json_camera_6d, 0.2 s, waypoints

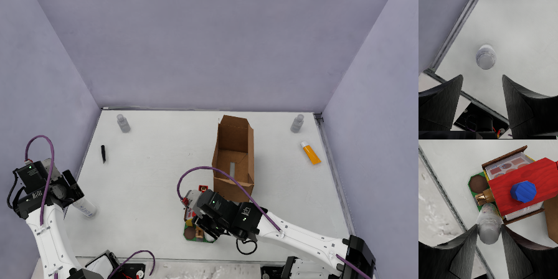R -1 281 815, -50 25 83, 46 -73 50, 34. L -475 201 830, -32 8 94, 82 -48 32, 61. Camera 980, -1 -56 -83
{"right": {"position": [-0.001, 0.281, 0.815], "rotation": [-0.734, -0.631, -0.251, 0.459, -0.733, 0.502], "gripper": 0.034}, "left": {"position": [-0.475, 0.201, 0.830], "rotation": [-0.480, -0.872, -0.093, 0.816, -0.483, 0.319], "gripper": 0.061}}

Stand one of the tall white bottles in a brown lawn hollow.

{"right": {"position": [-0.001, 0.283, 0.815], "rotation": [-0.738, -0.629, -0.244, 0.459, -0.733, 0.502], "gripper": 0.052}, "left": {"position": [-0.475, 0.202, 0.830], "rotation": [-0.479, -0.873, -0.093, 0.817, -0.482, 0.318], "gripper": 0.062}}
